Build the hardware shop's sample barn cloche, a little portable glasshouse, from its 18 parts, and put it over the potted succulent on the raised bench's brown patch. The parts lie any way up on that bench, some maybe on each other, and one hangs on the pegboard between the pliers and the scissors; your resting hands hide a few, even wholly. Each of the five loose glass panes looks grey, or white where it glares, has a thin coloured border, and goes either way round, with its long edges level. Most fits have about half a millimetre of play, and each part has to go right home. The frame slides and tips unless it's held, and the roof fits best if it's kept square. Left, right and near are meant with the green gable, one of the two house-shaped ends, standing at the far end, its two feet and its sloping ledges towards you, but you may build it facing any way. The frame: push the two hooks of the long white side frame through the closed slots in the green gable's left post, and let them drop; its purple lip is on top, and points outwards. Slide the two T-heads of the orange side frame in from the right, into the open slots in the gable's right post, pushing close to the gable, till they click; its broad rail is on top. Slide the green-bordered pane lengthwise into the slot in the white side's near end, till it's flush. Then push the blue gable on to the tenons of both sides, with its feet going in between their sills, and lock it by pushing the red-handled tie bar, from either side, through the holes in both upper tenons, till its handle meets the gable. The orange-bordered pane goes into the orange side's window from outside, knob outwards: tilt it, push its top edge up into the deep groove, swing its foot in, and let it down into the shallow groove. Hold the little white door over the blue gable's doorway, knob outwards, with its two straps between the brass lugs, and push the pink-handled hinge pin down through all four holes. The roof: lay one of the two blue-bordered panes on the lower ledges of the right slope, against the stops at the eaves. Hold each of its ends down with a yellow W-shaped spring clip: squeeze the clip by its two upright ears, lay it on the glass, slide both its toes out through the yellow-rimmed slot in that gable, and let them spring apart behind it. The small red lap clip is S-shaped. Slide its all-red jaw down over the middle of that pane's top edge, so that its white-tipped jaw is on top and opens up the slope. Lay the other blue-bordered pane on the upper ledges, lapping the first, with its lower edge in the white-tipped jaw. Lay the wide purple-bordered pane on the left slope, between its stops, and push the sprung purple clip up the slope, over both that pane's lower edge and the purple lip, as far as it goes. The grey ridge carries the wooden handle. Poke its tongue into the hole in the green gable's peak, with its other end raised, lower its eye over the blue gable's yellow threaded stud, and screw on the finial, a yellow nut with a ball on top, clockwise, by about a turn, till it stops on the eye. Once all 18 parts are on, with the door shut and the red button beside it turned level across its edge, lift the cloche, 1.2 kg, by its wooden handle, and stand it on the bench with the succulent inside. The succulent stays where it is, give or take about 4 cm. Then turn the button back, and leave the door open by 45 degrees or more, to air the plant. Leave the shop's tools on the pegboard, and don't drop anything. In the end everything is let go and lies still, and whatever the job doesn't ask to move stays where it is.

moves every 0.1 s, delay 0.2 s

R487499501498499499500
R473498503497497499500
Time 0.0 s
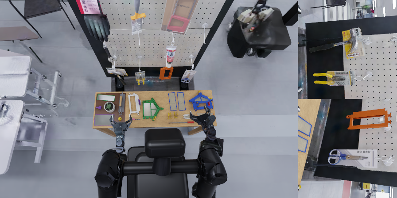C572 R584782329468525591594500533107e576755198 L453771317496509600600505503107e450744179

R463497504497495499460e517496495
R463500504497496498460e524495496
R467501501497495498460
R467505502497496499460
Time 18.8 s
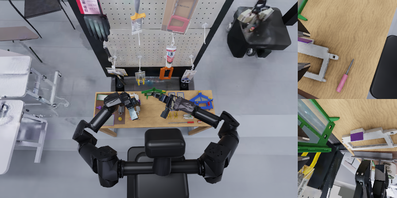C572 R508790354425545548447415497026e614734279 L475804333517599504407517467045e413740269

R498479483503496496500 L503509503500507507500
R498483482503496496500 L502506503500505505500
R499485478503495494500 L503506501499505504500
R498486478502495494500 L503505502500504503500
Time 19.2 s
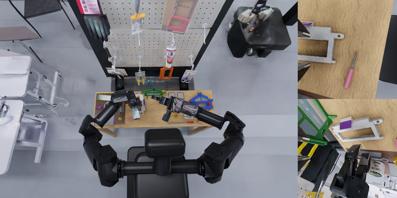C572 R508783346426550545440420491026e619730277 L477808335505600501402506479045e419740275

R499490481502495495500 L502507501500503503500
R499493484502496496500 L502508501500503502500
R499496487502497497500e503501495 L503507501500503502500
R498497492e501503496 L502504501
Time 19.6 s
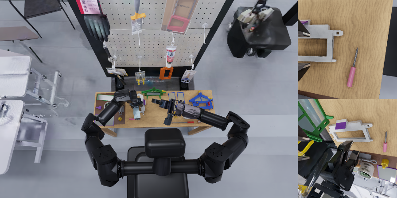C572 R509779338428555542435426485026e622728275 L477811335501600501401501484045e422739278

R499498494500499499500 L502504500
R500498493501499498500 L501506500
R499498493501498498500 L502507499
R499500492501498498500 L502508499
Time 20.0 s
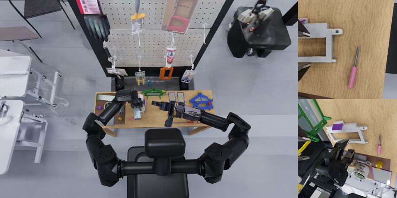C572 R508778335428556541433428482026e623728274 L477813336500600501401500486045e423740279

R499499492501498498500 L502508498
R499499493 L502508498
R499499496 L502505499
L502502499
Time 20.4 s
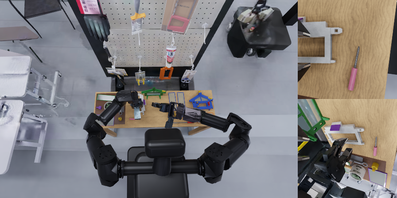C572 R508778332429558540432430480026e624727274 L477816336500600501401500486045e424740279

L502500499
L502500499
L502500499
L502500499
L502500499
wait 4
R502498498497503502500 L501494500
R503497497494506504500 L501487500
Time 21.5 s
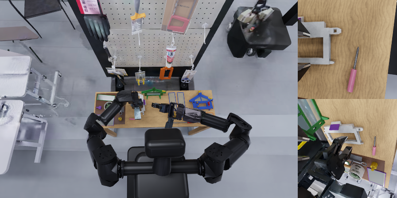C572 R508778331429558540432430479026e624727273 L478816336500600501401500486045e424740279

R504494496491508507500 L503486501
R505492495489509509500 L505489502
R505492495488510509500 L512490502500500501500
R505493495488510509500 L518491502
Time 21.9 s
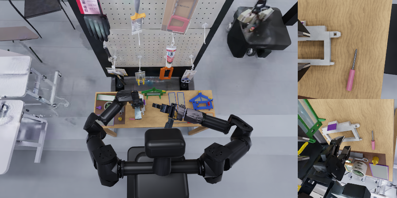C572 R510776330428557540437422497026e626727270 L479812335500600500401500486045e425740279

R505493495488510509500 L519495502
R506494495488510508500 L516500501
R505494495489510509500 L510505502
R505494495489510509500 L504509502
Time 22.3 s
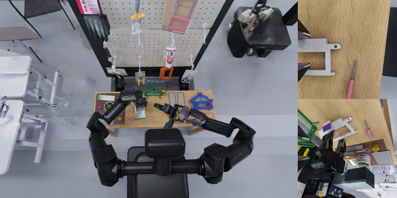C572 R513774327428556541448417521026e628727266 L487810336500600500401500486045e428741281

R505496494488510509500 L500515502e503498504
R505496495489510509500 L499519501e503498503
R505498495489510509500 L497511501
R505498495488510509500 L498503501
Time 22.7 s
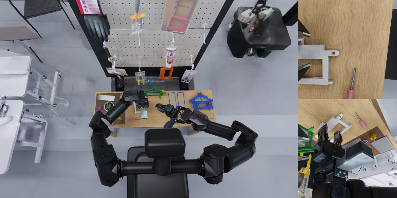C572 R515773325427554542463417543026e630727262 L488815336500600500401500486045e431741282

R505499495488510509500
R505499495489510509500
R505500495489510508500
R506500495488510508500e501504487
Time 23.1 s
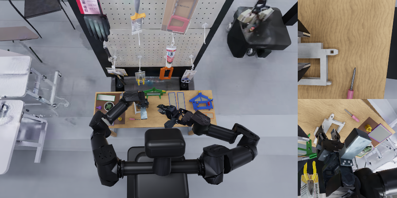C572 R517773323427553543481424562026e632727258 L488816336499600500401499486045e431741282

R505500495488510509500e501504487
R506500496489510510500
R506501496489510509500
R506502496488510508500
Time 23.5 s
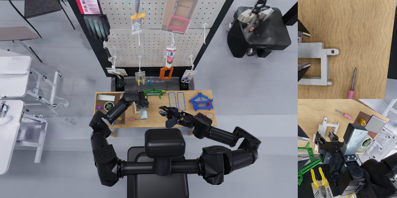C572 R519774320427552544500435576026e633728254 L488816336499600500401499486045e431741282

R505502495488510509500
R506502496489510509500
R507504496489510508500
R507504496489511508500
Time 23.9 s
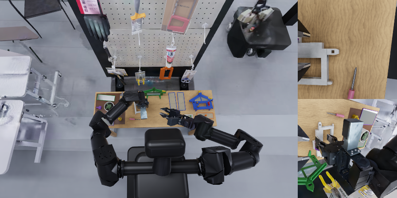C572 R522775318427551546522454586026e634728250 L488816336499600500401499486045e431741282

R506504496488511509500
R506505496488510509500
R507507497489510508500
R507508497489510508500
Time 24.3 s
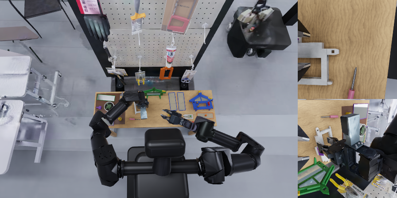C572 R524777316428551547538472588026e635728246 L488816336499600500401499486045e431741282

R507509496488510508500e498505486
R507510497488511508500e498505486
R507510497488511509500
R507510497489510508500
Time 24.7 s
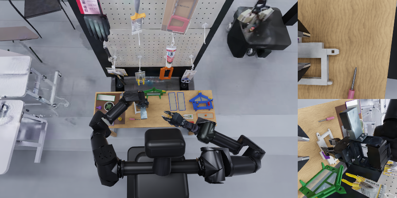C572 R527781313429552548553493585026e635729242 L488816336499600500401499486045e431741282

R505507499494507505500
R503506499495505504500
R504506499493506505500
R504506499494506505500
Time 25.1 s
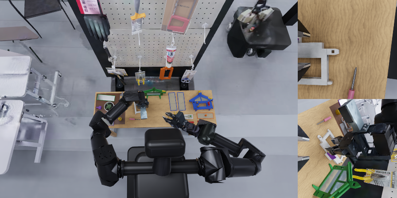C572 R528784312430552549561508579026e635729239 L488816336499600500401499486045e431741282

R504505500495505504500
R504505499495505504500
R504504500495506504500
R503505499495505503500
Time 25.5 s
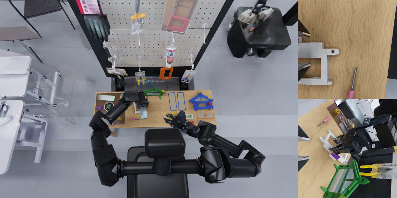C572 R529786311430552550566518573026e635730237 L488816336499600500401499486045e431741282

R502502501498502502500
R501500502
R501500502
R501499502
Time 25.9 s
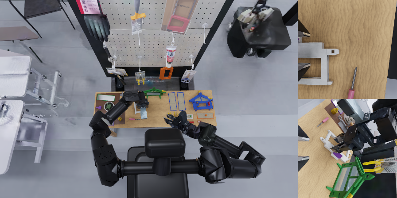C572 R530788310431552550568524570026e634730236 L488816336499600500401499486045e431741282

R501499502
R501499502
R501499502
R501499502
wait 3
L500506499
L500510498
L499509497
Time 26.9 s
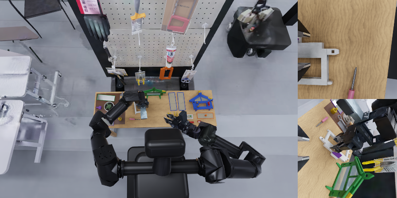C572 R530787311431552550568524569026e634730236 L488817336499600501401499486045e431741282

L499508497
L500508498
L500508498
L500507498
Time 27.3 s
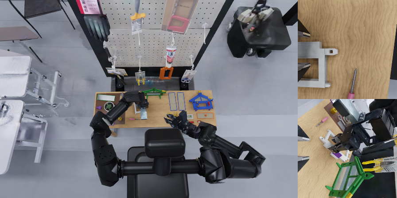C572 R530787311431552550568524569026e634730236 L488820336499600501401499486045e432742282

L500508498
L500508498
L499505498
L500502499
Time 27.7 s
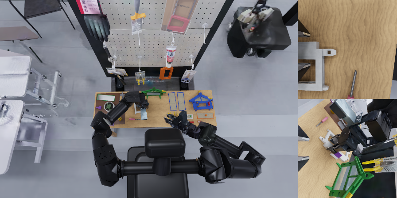C572 R530787311431552550568524569026e634730236 L488823336499600501401499486045e433742282

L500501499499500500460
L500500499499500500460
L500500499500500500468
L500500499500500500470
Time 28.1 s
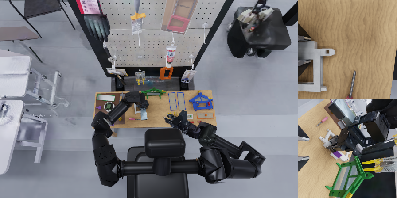C572 R530787311431552550568524569026e634730236 L488823336499600500401499486030e433742282

L500500499500500500470
L499500500500500500470
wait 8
L501489499
L501479499
L502478501500497497490
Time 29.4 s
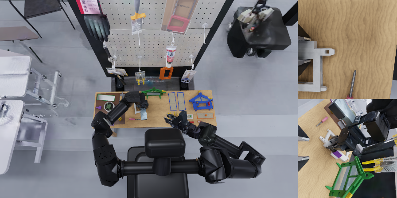C572 R530787311431552550568524569026e634730236 L488820335499600500401499486031e432742282

L502482502499495496490
L502486500498494495490
L504488499498493494490
L503486499497489492490
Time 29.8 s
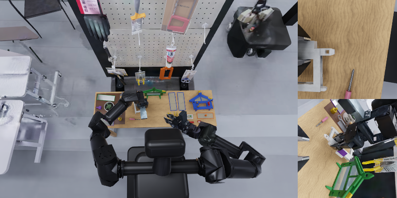C572 R530787311431552550568524569026e634730236 L489814335504600499402504480031e429742280

L505484499496487490490
L505483499496486489490
L505483498495486489490
L505483498495486489490
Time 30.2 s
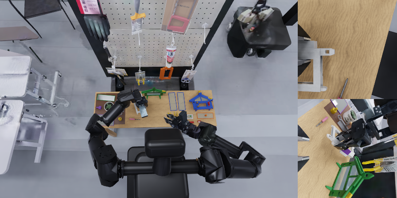C572 R530787311431552550568524569026e634730236 L491807335519598496409516463031e425743276

L505484499496486489490
L506485499496486488490
L505486499496486488490
L505487498496486489490
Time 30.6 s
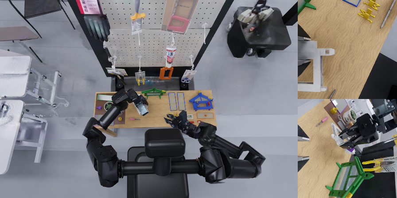C572 R530787311431552550568524569026e634730236 L493801334536593495422528444031e421745270

L505487498495486489490
L506488498495486488490
L504489499496486489490
L504490498496486489490
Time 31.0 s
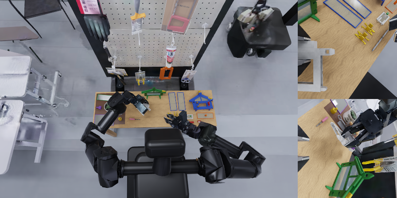C572 R530787311431552550568524569026e634730236 L496795334553585499442536427031e419748263

L505489498495486488490
L505491498495486489490
L505491499496486489490
L507490497496487488490
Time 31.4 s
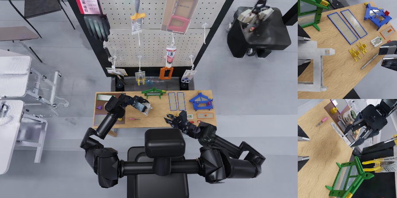C572 R530787311431552550568524569026e634730236 L497791334565576507465539415031e418751255

L506491497495487488490
L506491498495486488490
L506492499495486488490
L506493498495486488490
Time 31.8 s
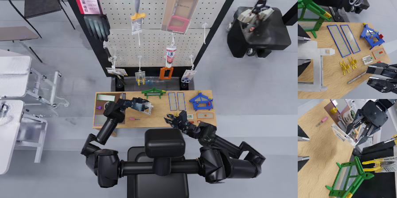C572 R530787311431552550568524569026e634730236 L500787334575564518490538408031e420755247

L505493498495486489490
L505494497495486489490
L505494498496486488490
L505496498495486488490
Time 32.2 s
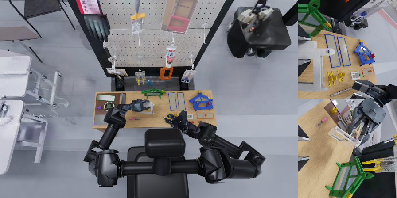C572 R530787311431552550568524569026e634730236 L502784334580552531515532406031e424758237

L505496498495486488490
R494499502 L505497498495486488490
R489499504 L505499498495486489490
R485500504 L505499498495486489490
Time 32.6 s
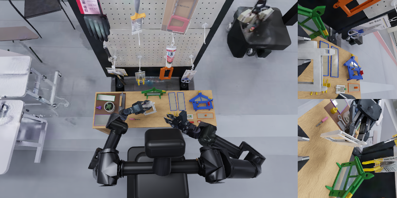C572 R530788311431552551568523569026e634731236 L504783333580540545539521411031e432761227

R485502504 L505499498495487488490
R486505504 L504501498495487488490e507499483
R489506504 L503501499496488490490e500498487
R492506503 L504501497497493494490
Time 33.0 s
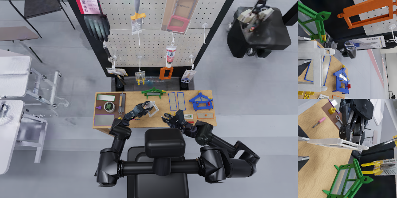C572 R524788313431552551568524569026e630736237 L505782334575529559560507420031e440763219

R494504503 L504499498498496495490
R494504503 L503499499499496496490e493498499
R494504503 L501500499499496497490e489497501
R494504503 L502501498499498498490
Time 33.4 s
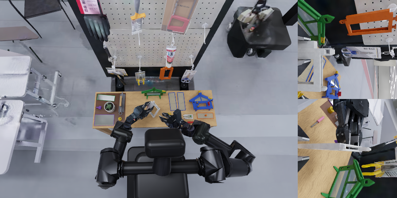C572 R521791314431552551568524569026e627740238 L506783333571526566568500427031e440762215

R494504503 L503499499499497497490
R495503502 L503500499499498497490
R497501501 L502500499e492498503
R499500500 Le490498504
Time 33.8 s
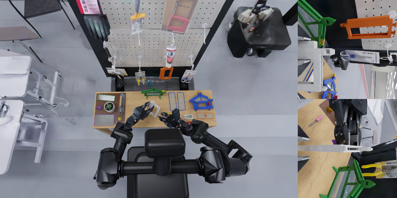C572 R520792315431552551568524569026e625742239 L506783333570524568570497429031e438762215

hold
hold
hold
hold
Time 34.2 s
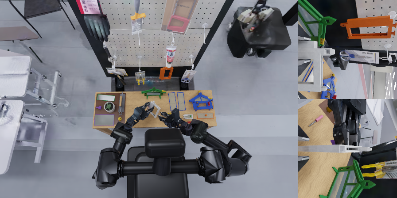C572 R520792315431552551568524569026e624743239 L507783333570524567570497429031e437761215

hold
R495504503500501499500
R492508506
R493506505
R495504504
R495504504
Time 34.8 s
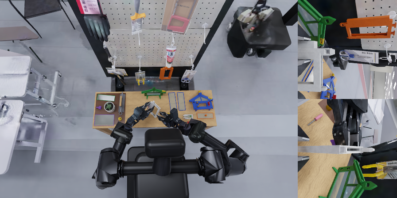C572 R517794317432552551569523569026e622745240 L507783333570524567570497429031e437761216

R495504504
R495504504
R495503504
R495503504
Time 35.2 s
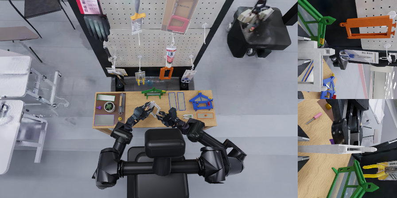C572 R515796318432552551569523569026e620747241 L507783333570524567570497429031e437761216

R496503503
R498501501
hold
R500500500500500500474
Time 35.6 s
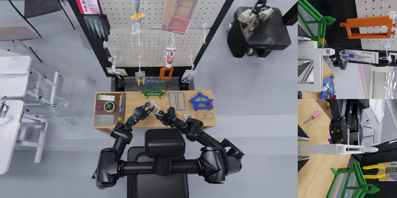C572 R514797319432552551569523569026e618748241 L507783333570524567570497429031e437761216

R500500500500500500474
R500500500500500500486
R500500500500500500489
R500500500500500500489
